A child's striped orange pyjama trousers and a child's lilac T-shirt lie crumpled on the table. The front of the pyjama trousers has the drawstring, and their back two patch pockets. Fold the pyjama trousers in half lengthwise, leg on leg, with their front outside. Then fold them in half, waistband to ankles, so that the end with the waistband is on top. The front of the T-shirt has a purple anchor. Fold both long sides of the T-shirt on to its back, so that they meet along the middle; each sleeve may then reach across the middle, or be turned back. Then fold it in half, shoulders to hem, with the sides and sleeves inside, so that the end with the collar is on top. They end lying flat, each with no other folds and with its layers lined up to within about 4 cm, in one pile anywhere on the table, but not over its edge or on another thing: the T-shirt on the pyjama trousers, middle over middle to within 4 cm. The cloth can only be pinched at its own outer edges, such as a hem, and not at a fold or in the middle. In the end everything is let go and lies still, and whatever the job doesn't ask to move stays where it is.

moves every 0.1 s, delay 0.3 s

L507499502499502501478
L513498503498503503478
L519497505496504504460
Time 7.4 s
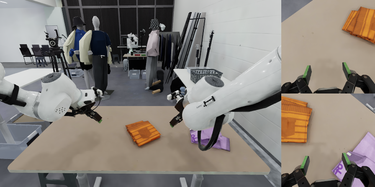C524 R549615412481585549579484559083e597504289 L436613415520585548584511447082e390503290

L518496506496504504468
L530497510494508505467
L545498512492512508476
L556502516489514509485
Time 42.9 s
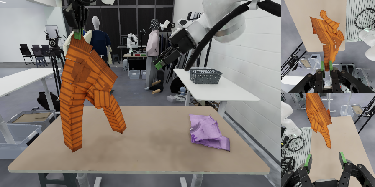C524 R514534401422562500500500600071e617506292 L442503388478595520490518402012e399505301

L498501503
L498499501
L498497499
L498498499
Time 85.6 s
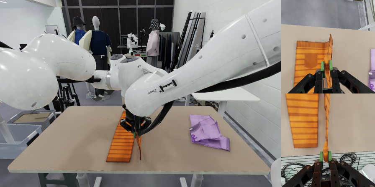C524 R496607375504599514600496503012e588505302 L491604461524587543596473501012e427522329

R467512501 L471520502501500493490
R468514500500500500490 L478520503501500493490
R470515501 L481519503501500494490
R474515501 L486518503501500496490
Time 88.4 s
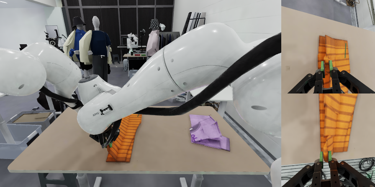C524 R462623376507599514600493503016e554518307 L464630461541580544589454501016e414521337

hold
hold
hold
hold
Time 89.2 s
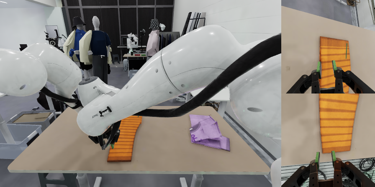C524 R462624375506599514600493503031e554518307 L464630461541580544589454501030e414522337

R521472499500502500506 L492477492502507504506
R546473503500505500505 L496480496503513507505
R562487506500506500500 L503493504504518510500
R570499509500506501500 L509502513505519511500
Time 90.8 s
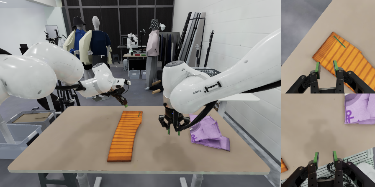C524 R544614387510599511596493473037e610505295 L471621471536589527559501419036e415528344

R562508507501506500500 L508502512503522506500
R561509508500505500500 L508501512503520506500
R560510508500505501500 L508501512503519505500
R553510507501504501500 L509502510502515503500
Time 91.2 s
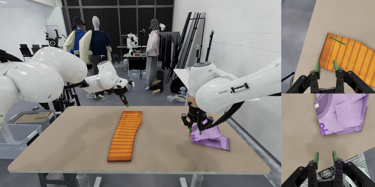C524 R572616391512599510593493464037e619507287 L475621475535591521529511405036e416534350

R548511506 L506503511501512502500
R543510505500501500500 L505502510502508502500
R542510506 L507502508501506501500
R541510507500501500500 L506502507501506501500
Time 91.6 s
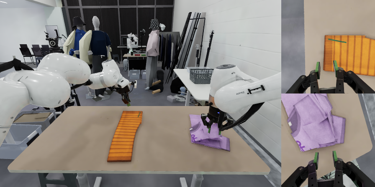C524 R597619394512599509590493457037e622508283 L478622479533593516503516401036e416541356

R542511507501502500500 L505502509500506501500
R523507504 L502501507
R504503502 L501500503
R494501500
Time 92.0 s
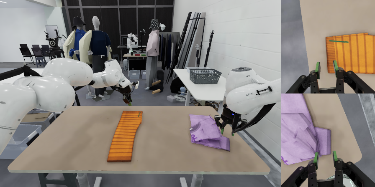C524 R616623397512599509589493455037e621508284 L480623482532594514493517402036e417547359

R498501499
hold
hold
hold
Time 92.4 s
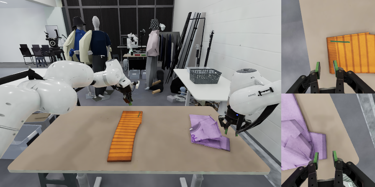C524 R619624398513599509589493454037e621508285 L481623483532594514491517402036e418550361

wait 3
R502515501 L500515500500499500500
R504529501500501501500 L500529500
R505534502500502500500 L501533501501499500500
R503526504 L501525502
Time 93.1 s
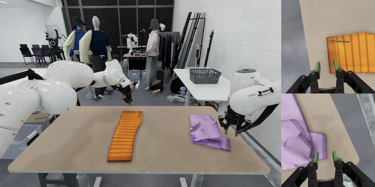C524 R619625398512599509589493454037e620508286 L481624483532594513492517402036e417551361

R501516503 L500514500
R501514501 L500512500
R500509500 L501509501
R500507500 L501506501
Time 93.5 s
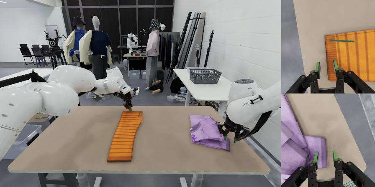C524 R620636398512599509588493453037e615506294 L481635483532594514493518402036e418553362

R500503501
R501502500
R501501500500500500464 L501501500500499500464
R501501500500500500464 L501501500500499500464
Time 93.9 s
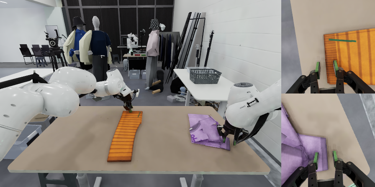C524 R620640398512599509588493453037e614506297 L481638483532594515493518402036e418554362

R501501500500500500466 L501501500500500500467
R501502499499500500475 L500501500500500500476
R499502498499500500483 L499502500500500500484
R499502499499500500489 L499500500500500500488
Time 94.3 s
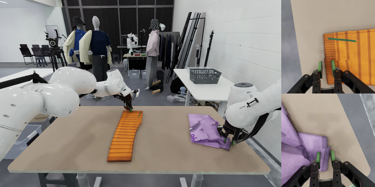C524 R620639399512599510588494452022e613506297 L481638483532594515493518402020e418554362

R499502499500500500489 L499500500500500500488
R499501499500500500489 L499500500500500500488
R500501499
R500501499
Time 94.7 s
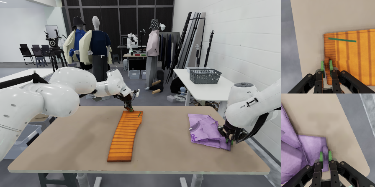C524 R621640398512599509588494453012e613506297 L481638483532594515493518402012e418554362

R500501499
R500501499
R500501499
R500501499
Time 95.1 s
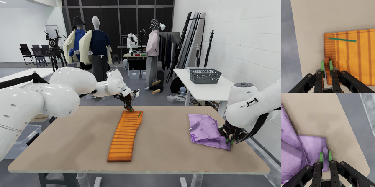C524 R621640399512599509588494453012e613506297 L481638483532594515493518402012e418554362

R500501499
R500501499
R500501499
R500501499
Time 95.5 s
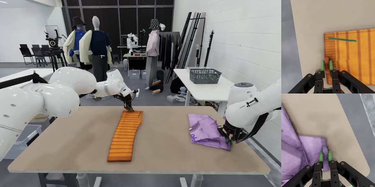C524 R621640399512599509588494453012e613506297 L481638483532594515493518402012e418554362

R500501499
R500501499
R500501498
R500501498
R500501499
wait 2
L501494510505500499490
R500501499 L502487521509500499490
L502476521510499499490
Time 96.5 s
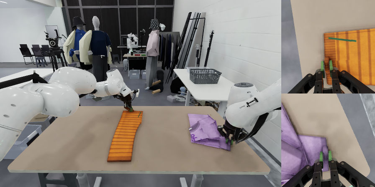C524 R621640399512599510588494453012e613506297 L481638483532594515493518402012e418554362

L501469514507500500490
R500501499 L501460497502500500490
L500456483497500501490
R500501499 L499454471493500501490
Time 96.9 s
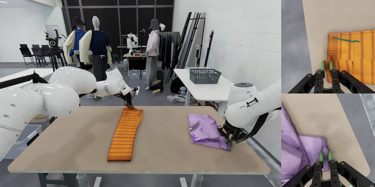C524 R621640399512599510588494453012e613506297 L481632489533591525493528404012e418553362

R500501499 L498455468492499501490
R500501499 L498457467492499501490
R500501499 L499456466493500501490
R500501499 L499455462495500501490
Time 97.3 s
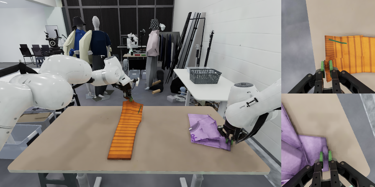C524 R621640399512599510588494453012e613506297 L481614482533592520493523403012e416542356

R500501499 L497456459
R500501499 L496460454
R500501499 L496463451
R500501499 L495473446502499500490
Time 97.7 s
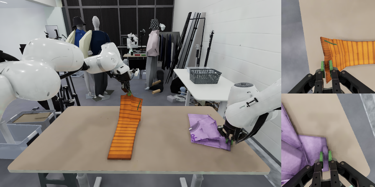C524 R621640399512599510588494453012e613506297 L481596466532594511493514401012e413530347

R500501499 L495481442503499500490
R500501499 L495491438505499500490
R500501499 L495495439506500499490
R500501499 L496507441509500499490
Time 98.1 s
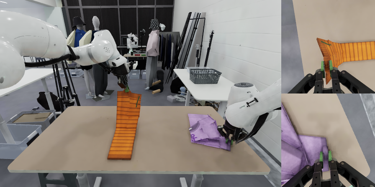C524 R620640399512599510588494453012e613506297 L479582445532594511493514401012e407514327

R500501499 L495515443511499499490
R500501499 L496524448512499499490
R500501499 L496526452512499499490
R500501499 L497529459512499499490
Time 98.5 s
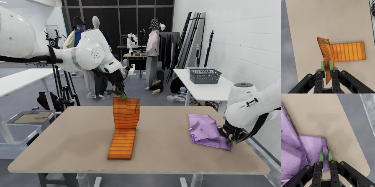C524 R620640399512599510588494453012e613506297 L477582419532592520492524403012e398505302

R500501499 L498532461512499499490
R500501499 L499532466511499498490
R500501499 L499532470510500498490
R500501499 L499529475509500499490
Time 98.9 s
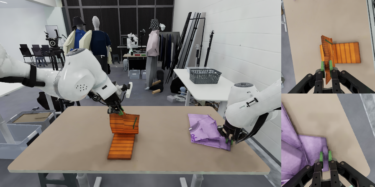C524 R620640399512599510588494453012e613506297 L476594398533588535493539408012e391504284

R500501499 L499528479509499499490
R500501499 L500524483507499499490
R500501499 L501523486506500499490
R500501499 L502521489505500499490
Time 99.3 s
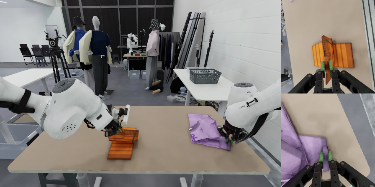C524 R620640399512599510588494453012e613506297 L475609386534582546494551414012e391505277

R500501499 L503521490505499499490
R500501499 L502511494
R500501499 L503502499
R501501499 L504496502
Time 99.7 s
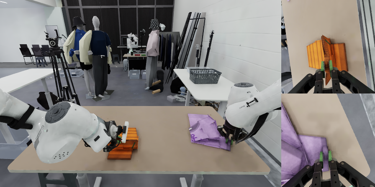C524 R620640399512599510588494453012e613506297 L474619379534578553494558419012e399506275

R501501499 L504497501
R500501499 L503497501
R500501499 L503497501
R501501499 L502499501
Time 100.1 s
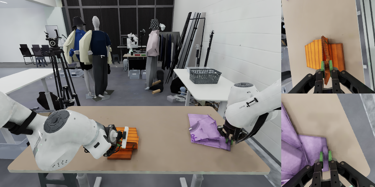C524 R620640399512599510588494453012e613506297 L474622378534577554495559420012e404506275

R501501499
R501501499
R501501499
R501501499
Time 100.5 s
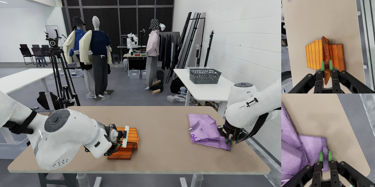C524 R620640399512599510588494453012e613506297 L474621378534577554495559420012e403506275

R501501499
R501501499
R501501499
R501501499
R501501499 L500500500500501500519
R501501499 L500500500500501500519
R501501499 L500499500500500500518
R501501499 L500499499500500500510
R501501499
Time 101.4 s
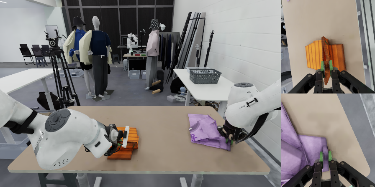C524 R620640399512599510588494453012e613506297 L474621378535577554494559420016e404506275

R501501499
R501501499
R501501499
R501501499
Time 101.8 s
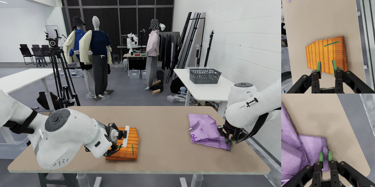C524 R620640399512599510588494453012e613506297 L475621378535577554494559420030e403506275

R501501499
hold
R501501499
R499487499 L499497498
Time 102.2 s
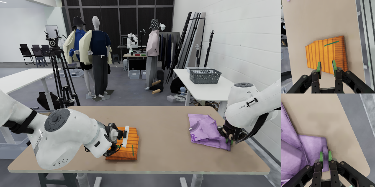C524 R620640399512599510588494453012e613506297 L474621378535577554494559420030e403506275

R498473499 L497494495
R498461500 L496492494
R501461501 L496492494
R499463501 L496492496499500500506
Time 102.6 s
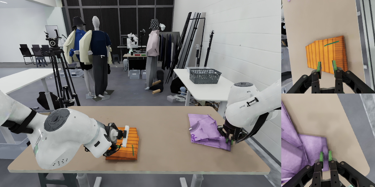C524 R620637398512599509588494453012e614506295 L474620378535577554494559420030e402506274

R497462502 L496492497499500500506
R491454500500499501490 L495489508498500501505
R485450498 L494487518496499501500
R481446498500499502490 L494485525494499502500
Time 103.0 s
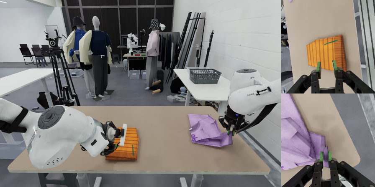C524 R618622398512599509588494453012e620508284 L473617376535577554495559419034e396507270

R481447498501499502490 L496486524494500502500
R480449498501498502490 L496486524494499502500
R478449496501498502490 L495487524494499502500
R475450496500498502490 L496489523494500501500
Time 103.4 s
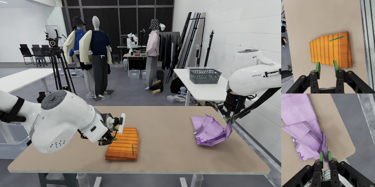C524 R611603398510599510589496455012e623510276 L470611383532580550495554416036e390506272

R474451496501498503490 L497490522495500501500
R471452496501498503490 L496492521495499501500
R471453495501498503490 L497492521495499502500
R469454495500498502490 L496492521495499502500
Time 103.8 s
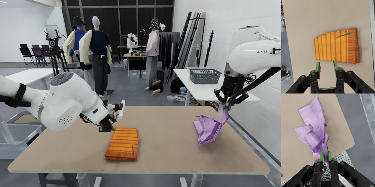C524 R601583396506599511591499458012e624511272 L467605392530585544496547412036e388505278

R469454495501498503490 L496493521496499501500
R469455496501498503490 L496493521496500501500
R469456495501498503490 L496494521495500501500
R466457494501497502490 L497494523495499502500
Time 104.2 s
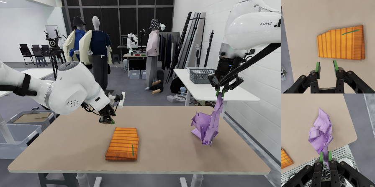C524 R588564394502599513592503461012e623511272 L465602401527588538497541409036e389504284

R464457494501497503490 L497494523495499502500
R464458494501498503490 L496495523495499502500
R465459494501498503490 L495495523495499501500
R464461494501498502490 L496496523495499501500
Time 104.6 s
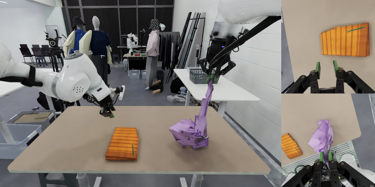C524 R573547392497599515594508466012e620509275 L463599409524591533497535406036e391504290

R464462494501498503490 L496497522495499501500
R466464494501498503490 L497497523496500501500
R468466494501498502490 L497497523496500501500
R469469493501499502490 L496498523496499501500
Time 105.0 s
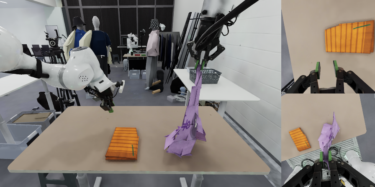C524 R557532389493598516594512469012e614507280 L460597418522594527499528404036e394504298

R469470494501499502490 L496498523496499501500
R471473494 L496499523497500501500
R472473494500499501490 L497500523497500501500
R471473494501499502490 L497500523
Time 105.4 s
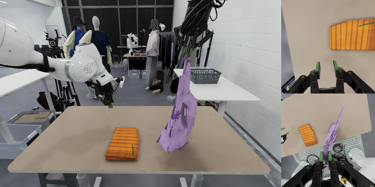C524 R542520387489598517595515472012e608505286 L458596427519596522500523403036e397505306

R472473494 L497499523497500500500
R485483495 L498500514
R497492498 L501500506
R504497501 L503501499
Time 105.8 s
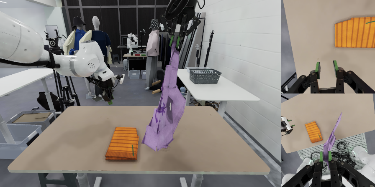C524 R530510384487598518595517474012e601504291 L455595436517597519500519402036e400507314

R502496499 L502501499
R500497499
hold
hold
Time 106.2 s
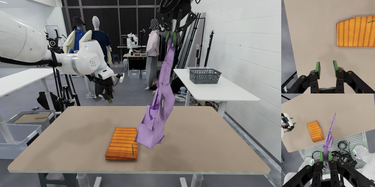C524 R527508384487598518595517474012e598504294 L455595439517597517500518402036e401508317

hold
hold
hold
hold
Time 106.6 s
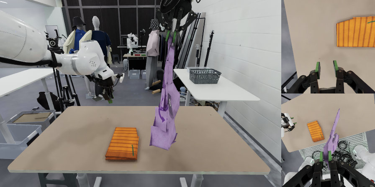C524 R527507383487597518595518474012e598504294 L455595439518597517500518402036e401508317

hold
hold
hold
hold
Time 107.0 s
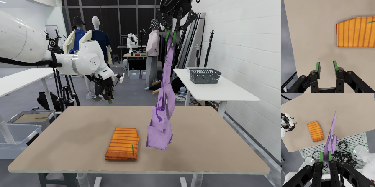C524 R527507384487597518595518474012e598504294 L455595439518597517500518402036e401508317

hold
hold
hold
hold
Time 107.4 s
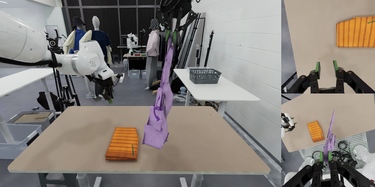C524 R527507383487597518595518474012e598504294 L455595439518597517500518402036e401508317

hold
hold
hold
hold
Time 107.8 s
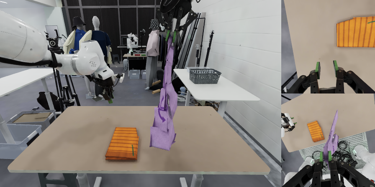C524 R527507383487597518595518474012e598504294 L455595439518597517500518402036e401508317

hold
hold
hold
hold
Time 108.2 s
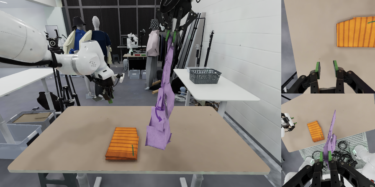C524 R527507383487597518595518474012e598504294 L455595439518597517500518402036e401508317

hold
hold
hold
hold
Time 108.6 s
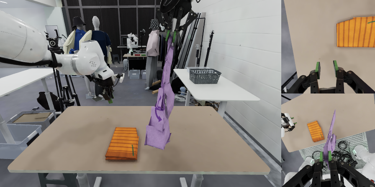C524 R527507383487597518595518474012e598504294 L455595439518597517500518402036e401508317

hold
hold
hold
hold
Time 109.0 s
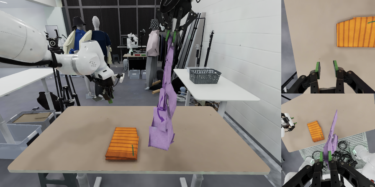C524 R527507383487597518595518474012e598504294 L455595439518597517500518402036e401508317

hold
hold
hold
hold
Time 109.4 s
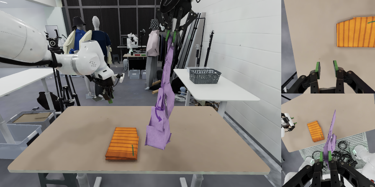C524 R527507383487597518595518474012e598504294 L455595439518597517500518402036e401508317

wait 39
R492502515501499504490
R484503529502499507490
R480504538502499508490
R480503535502500508490
R481501533502500509490
R482503533502500508490
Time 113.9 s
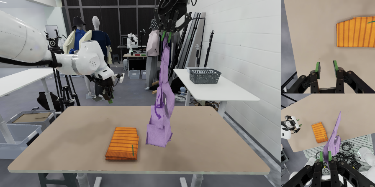C524 R523508391480596520594524475012e596504296 L455595439518597517500518402036e401508317

R486512532503499508490
R490521529503499509490
R507535513502500508490
R519543498502500506490
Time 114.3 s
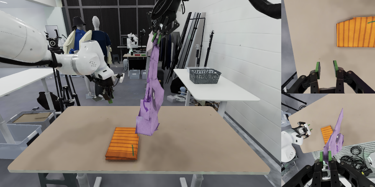C524 R515510405469593522590536476012e593505301 L455595439518597517500518402036e401508317

R527546488502500505490
R530547489502500504490
R535548491501499503490
R537547490
